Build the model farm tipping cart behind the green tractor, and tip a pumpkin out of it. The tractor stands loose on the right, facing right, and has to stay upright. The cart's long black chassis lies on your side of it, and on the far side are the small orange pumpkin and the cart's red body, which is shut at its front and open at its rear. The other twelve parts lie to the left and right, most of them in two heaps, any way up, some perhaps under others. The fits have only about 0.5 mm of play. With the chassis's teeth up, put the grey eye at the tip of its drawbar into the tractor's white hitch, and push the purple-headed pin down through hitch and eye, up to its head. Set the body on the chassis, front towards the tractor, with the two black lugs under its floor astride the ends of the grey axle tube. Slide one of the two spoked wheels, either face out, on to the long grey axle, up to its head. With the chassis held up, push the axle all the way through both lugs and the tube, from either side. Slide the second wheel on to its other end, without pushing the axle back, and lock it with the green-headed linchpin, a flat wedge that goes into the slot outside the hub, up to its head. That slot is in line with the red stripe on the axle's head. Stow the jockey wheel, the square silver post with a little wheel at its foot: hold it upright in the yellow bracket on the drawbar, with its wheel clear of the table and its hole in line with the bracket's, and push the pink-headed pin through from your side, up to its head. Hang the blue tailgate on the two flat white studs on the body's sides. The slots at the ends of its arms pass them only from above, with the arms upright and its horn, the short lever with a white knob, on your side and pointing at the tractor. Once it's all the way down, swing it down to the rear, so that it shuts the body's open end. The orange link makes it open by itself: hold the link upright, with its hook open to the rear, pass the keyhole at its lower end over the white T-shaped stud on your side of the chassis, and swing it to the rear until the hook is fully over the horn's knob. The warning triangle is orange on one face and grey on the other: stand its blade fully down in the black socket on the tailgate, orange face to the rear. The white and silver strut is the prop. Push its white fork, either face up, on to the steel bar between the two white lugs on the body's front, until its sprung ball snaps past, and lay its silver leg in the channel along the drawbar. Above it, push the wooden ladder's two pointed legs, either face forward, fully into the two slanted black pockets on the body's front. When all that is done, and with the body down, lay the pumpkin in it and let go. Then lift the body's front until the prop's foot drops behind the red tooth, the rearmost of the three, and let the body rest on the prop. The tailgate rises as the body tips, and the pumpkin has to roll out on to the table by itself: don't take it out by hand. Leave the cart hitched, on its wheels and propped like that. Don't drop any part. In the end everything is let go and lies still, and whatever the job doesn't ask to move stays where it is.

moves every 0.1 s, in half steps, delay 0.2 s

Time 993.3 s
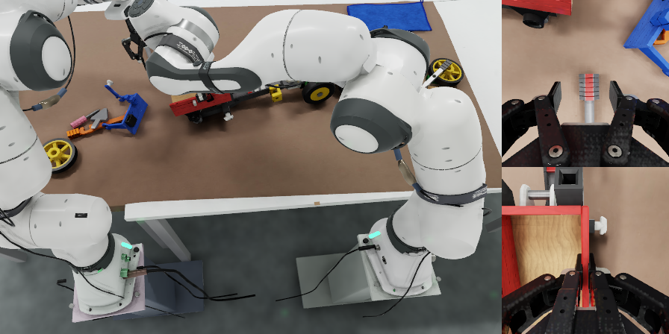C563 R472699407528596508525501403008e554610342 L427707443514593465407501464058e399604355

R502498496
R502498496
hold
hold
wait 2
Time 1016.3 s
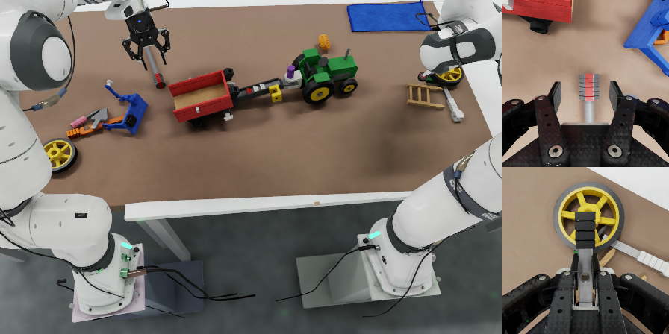C563 R652705446532593520549502413017e616587333 L427707443514593465407501464058e399604355

R479528549501556512490
R479530551501556510490
R479530553499558508490
R479530553499558508490
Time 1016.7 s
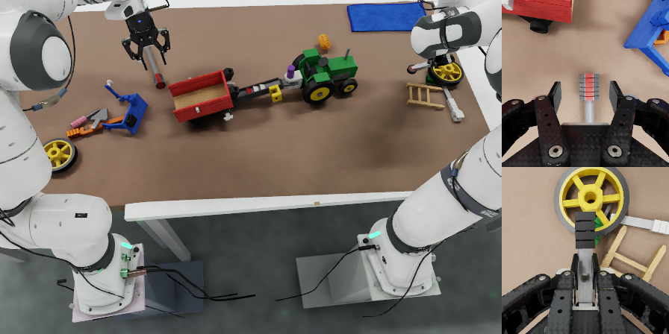C563 R646706449526596513522508403017e612588338 L427707443514593465407501464058e399604355

R479530553500558506490
R479530553500558506490
R477530553500558506490
R477530553498558506490
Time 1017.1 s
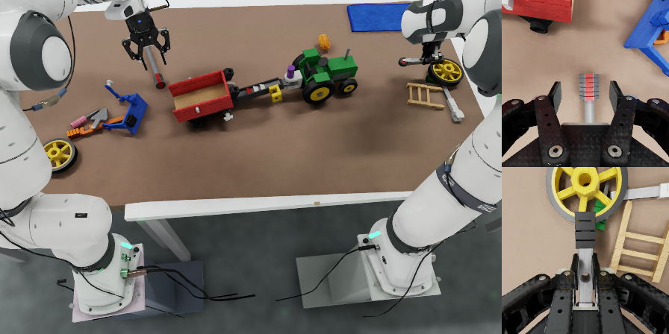C563 R642708453522597507494508401017e607590345 L427707443514593465407501464058e399604355

R477530553498558504490
R479532553498558504490
R479534553496558502490
R479536553496558502490
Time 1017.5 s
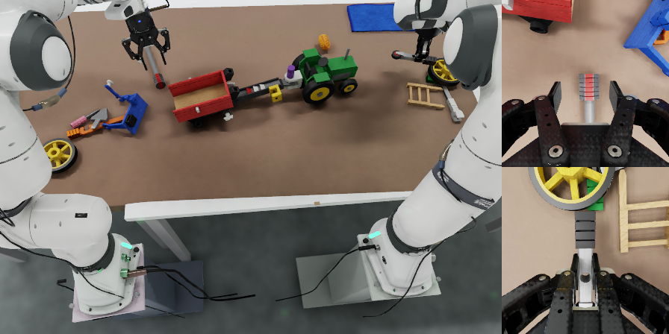C563 R637709456517598500467506406017e602593351 L427707443514593465407501464058e399604355

R481536553496556500490
R483536551496550500490
R489536545496540500490
R491534542496536498490
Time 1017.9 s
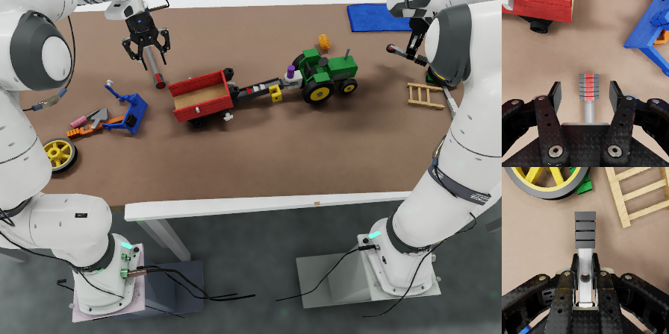C563 R633710459514599494446503416017e599595356 L427707443514593465407501464058e399604355

R493534540496534498490
R496532538498528498490
R496532538498526498490
R498532536498524500490
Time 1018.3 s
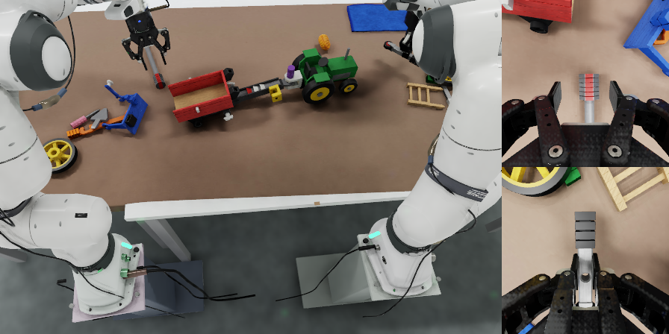C563 R630711462512599490432501426017e596599361 L427707443514593465407501464058e399604355

R498532534498522500490
R498532532498520498490
R500532530500514498490
R500532528500512498490
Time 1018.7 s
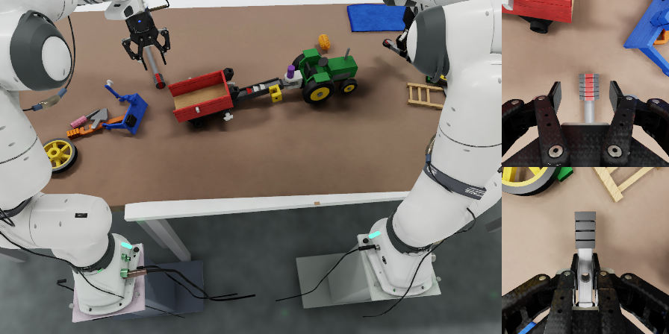C563 R630711463510599488426499432017e595600363 L427707443514593465407501464058e399604355

R502532526500508498490
R502530526500508498490
R502530526500506498490
R505530522500506498490
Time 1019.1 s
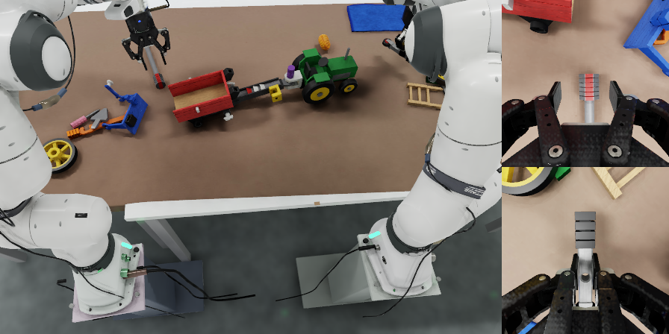C563 R629712464510599488425499434017e595601364 L427707443514593465407501464058e399604355

R505528514
R506522506
R504512502
hold
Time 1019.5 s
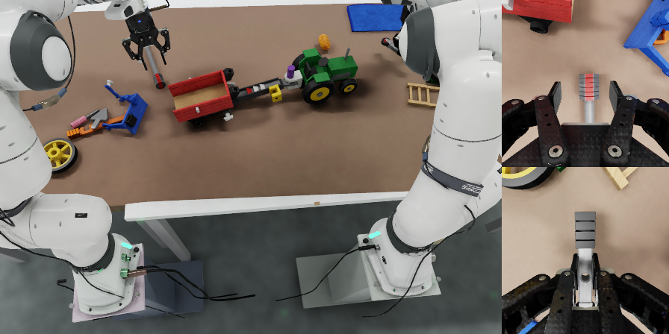C563 R629715466510599487423500436017e594603367 L427707443514593465407501464058e399604355

R500494500
R498492498
R498494498
R498494496
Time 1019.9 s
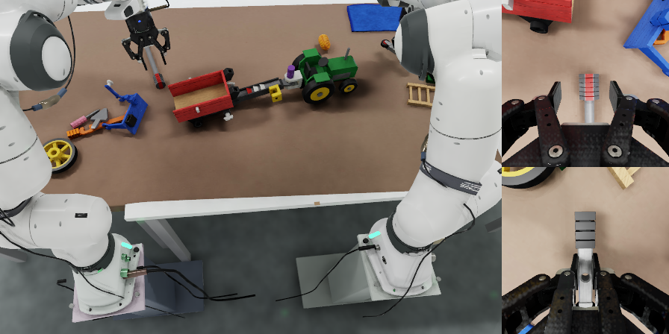C563 R630716467511599487423500436017e593605368 L427707443514593465407501464058e399604355

R498494496
R498496494
R496496494
R496496494
R499498492
R499502492
R499502492
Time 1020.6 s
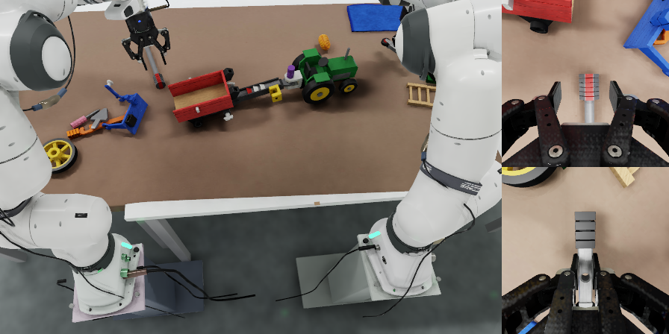C563 R630715467511599488423500436017e593604368 L427707443514593465407501464058e399604355

R498504494
hold
hold
hold
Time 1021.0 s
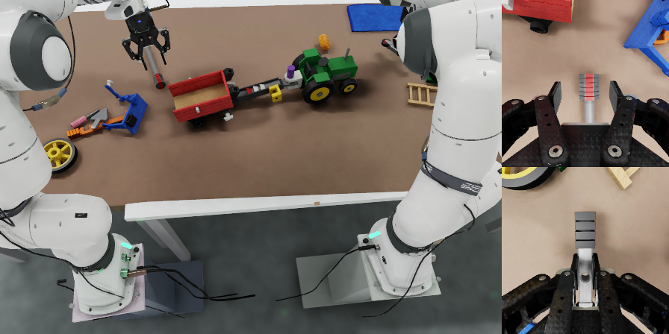C563 R630715466510599487423500437017e594604367 L427707443514593465407501464058e399604355

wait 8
R502504500
R502512502
R502522502502498500490
R500532504
R500532504
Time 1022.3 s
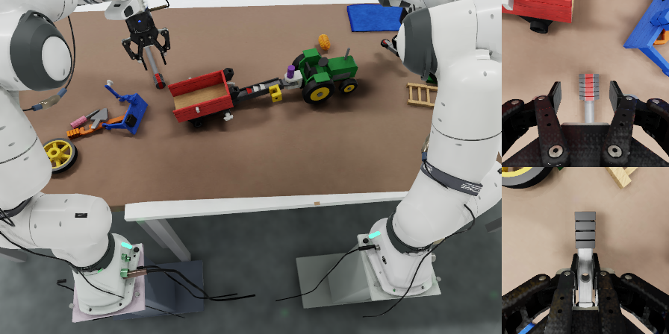C563 R629716466510599488423500436017e594604367 L427707443514593465407501464058e399604355

R498532504502500502490
R500532506
R501532508
R503532508
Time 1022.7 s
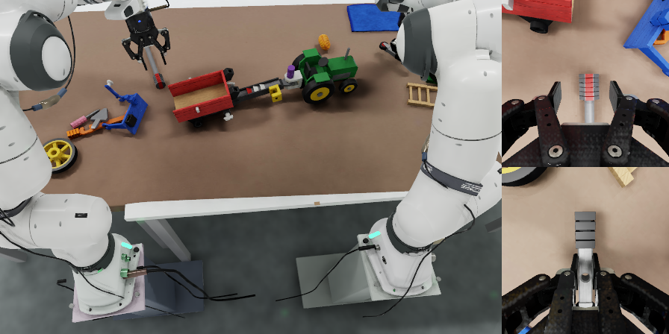C563 R629719466510599489423501436017e593604367 L427707443514593465407501464058e399604355

R503532510
R505532510
R507530512
R507528512
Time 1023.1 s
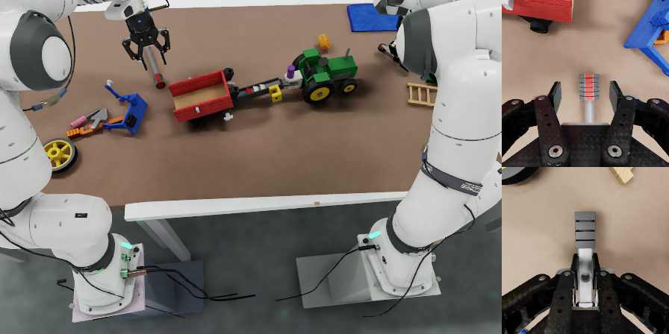C563 R628721466510599490423501436017e593604367 L427707443514593465407501464058e399604355

R509524513
R509522513
R509520513
R507520512
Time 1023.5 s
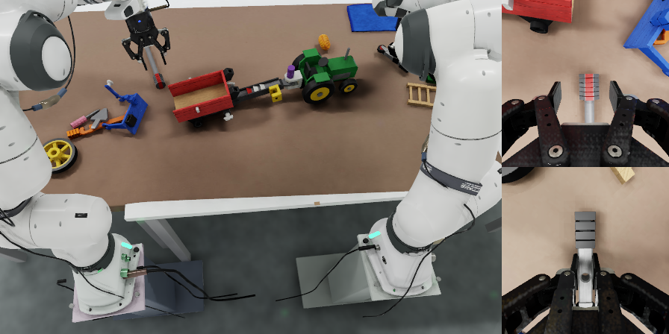C563 R628722466510599490423501436017e593605368 L427707443514593465407501464058e399604355

R509518511
R507512510
R505504512
R501498510
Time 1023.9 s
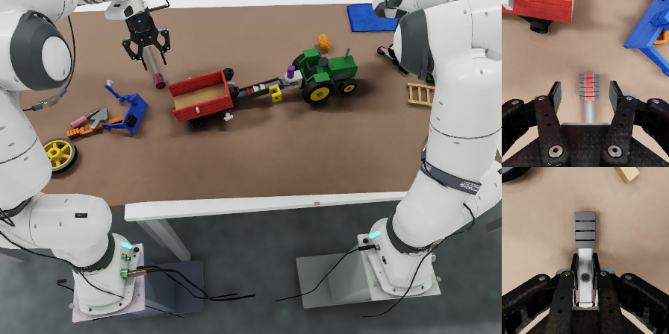C563 R629725466509599489423500436017e593606369 L427707443514593465407501464058e399604355

R498498506
hold
R498496496
R498496494
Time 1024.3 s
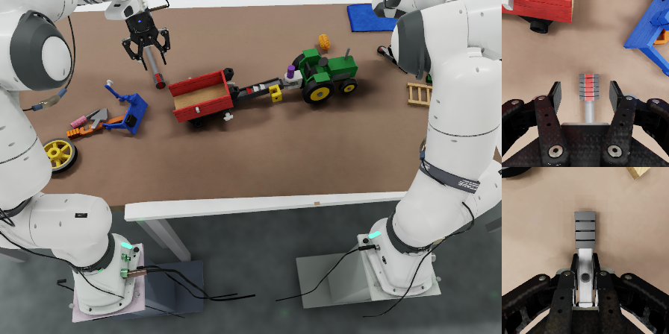C563 R629725468510599490423501436017e593607370 L427707443514593465407501464058e399604355

R498496494
R498496494
R498496496
R500496496
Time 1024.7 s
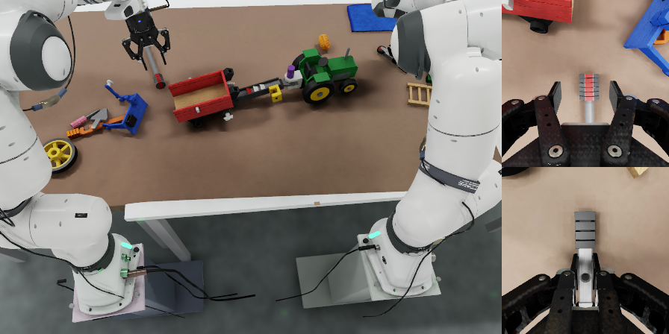C563 R629725467510599490423501436017e593607371 L427707443514593465407501464058e399604355

hold
hold
hold
R500498498500500502516 L500504500504500502500
R500498498500500500516 L498508500508500503500
